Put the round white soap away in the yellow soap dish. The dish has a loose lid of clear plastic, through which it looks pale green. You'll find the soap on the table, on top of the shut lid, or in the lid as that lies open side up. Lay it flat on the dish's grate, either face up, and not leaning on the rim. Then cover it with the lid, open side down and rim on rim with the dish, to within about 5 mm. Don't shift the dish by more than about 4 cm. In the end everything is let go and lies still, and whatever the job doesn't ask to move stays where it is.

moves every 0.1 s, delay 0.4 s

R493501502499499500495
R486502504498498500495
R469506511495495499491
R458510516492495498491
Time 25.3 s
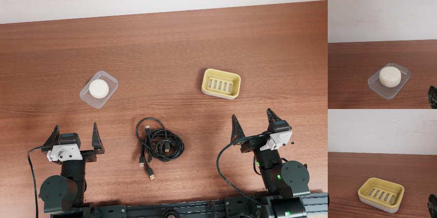C571 R560650304481506598598503519097 L440653297492510599600505508096

R447516521489495497494
R442512524489497497500
R440501527492497498500
R440495528494497499500
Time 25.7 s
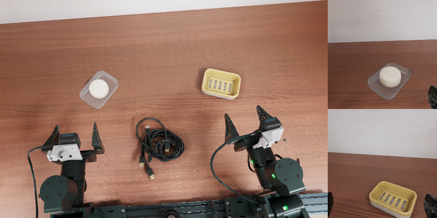C571 R548651306470508595595502530085 L440653297492510599600505508096

R436494529495496500500
R430492529495494501500
R425493529495492501500
R423494528495491500500
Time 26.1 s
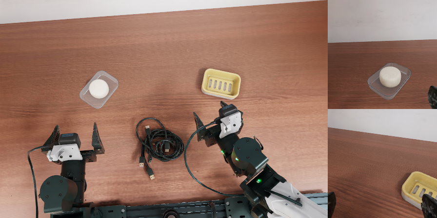C571 R527660313461527588592500540084 L440653297492510599600505508096

R421497527494489499500
R418498525494487499500
R416497524494487499500
R414498523494486499500
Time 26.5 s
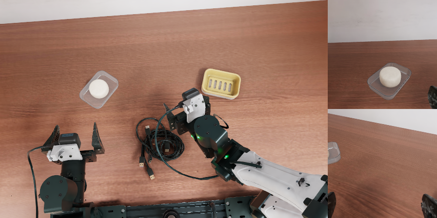C571 R505662322455536582587500548084 L440653297492510599600505508096

R414498522495485498500
R414499522495485498500
R419500520496485497500
R422501518497486498500
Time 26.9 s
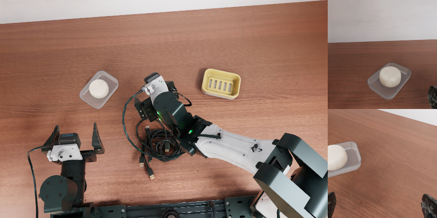C571 R480666331448547572581500559084 L440653297492510599600505508096

R435506513498487497500
R445512509498489497500
R463519504498492497500
R476522501498495497500
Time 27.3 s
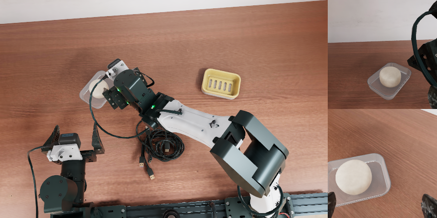C571 R456669339443556560573500569084 L440653297492510599600505508096

R485518498498496498500
R488512498499497499500
R488503498
R489499499
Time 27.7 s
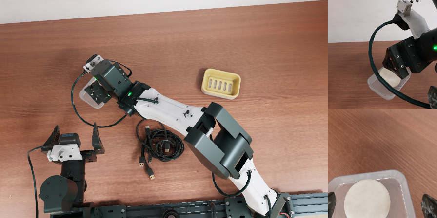C571 R446676342442562553568500574084 L440653297492510599600505508096

R489497499
R489498499
R489498499
R489498499
